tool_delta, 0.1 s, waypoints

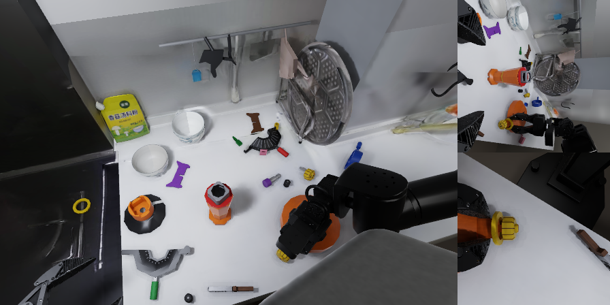R 176 724 187, -11 99 -12, -72 1 69, 30. L -228 542 81, 69 27 68, 70 1 -71, 92. Camera 766, 0 83 56, 100 0 0

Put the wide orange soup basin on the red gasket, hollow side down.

R506503456499500500470 L500500500500500501500
